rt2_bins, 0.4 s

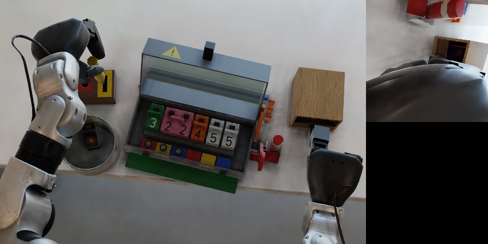R 315 -203 39, 63 13 -77, 76 9 64, 1, tips -28 80 130, -25 85 122, -56 38 53. L 409 180 155, 4 -52 -85, 100 7 0, 13, tips 28 72 126, 28 92 123, 58 42 50. Camera 44 21 1020, 30 2 -95, 5 -100 0

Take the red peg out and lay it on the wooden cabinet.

0 131 141 143 156 169 156 188 127 123 130 127 132 130 128 128 128 128 128 128 128 128 128 255 128 128 128 128 128 128 128 128 128
